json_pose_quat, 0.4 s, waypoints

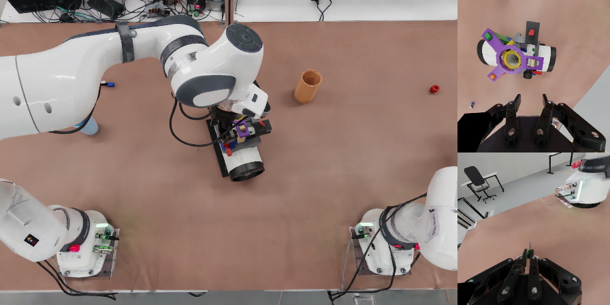R 181 -878 73, -73 11 -68, 31 93 -18, 8. L 245 46 324, -5 16 -99, -91 -40 -2, 52. Camera -87 14 1038, 35 0 -94, -1 -100 0
{"right": {"position": [0.181, -0.878, 0.073], "rotation": [0.399, -0.180, -0.899, 0.022], "gripper": 0.008}, "left": {"position": [0.245, 0.046, 0.324], "rotation": [0.056, -0.836, 0.543, 0.064], "gripper": 0.052}}

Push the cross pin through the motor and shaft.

{"right": {"position": [0.178, -0.860, 0.108], "rotation": [0.405, -0.151, -0.889, 0.151], "gripper": 0.000}, "left": {"position": [0.251, 0.032, 0.323], "rotation": [0.072, -0.838, 0.534, 0.085]}}
